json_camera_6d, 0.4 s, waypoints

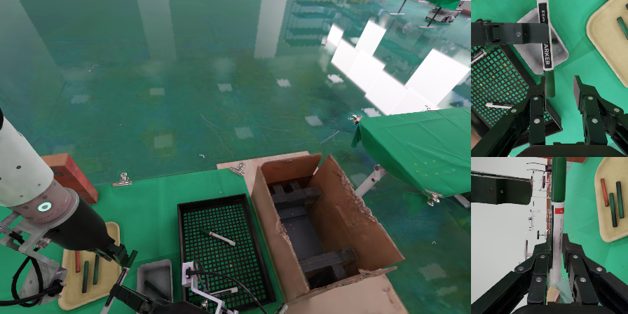R -270 309 484, -94 -21 28, 9 62 78, 13. L -278 237 490, 0 68 73, -95 -23 21, 32. Camera 778, 7 -65 -75
{"right": {"position": [-0.270, 0.309, 0.484], "rotation": [0.341, -0.754, 0.561, 0.093, 0.621, 0.778], "gripper": 0.013}, "left": {"position": [-0.278, 0.237, 0.490], "rotation": [-0.309, 0.697, -0.647, -0.951, -0.227, 0.210], "gripper": 0.032}}

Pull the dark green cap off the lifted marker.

{"right": {"position": [-0.284, 0.310, 0.475], "rotation": [0.395, -0.692, 0.604, 0.026, 0.666, 0.745], "gripper": 0.000}, "left": {"position": [-0.278, 0.237, 0.490], "rotation": [-0.309, 0.697, -0.647, -0.951, -0.227, 0.210], "gripper": 0.032}}
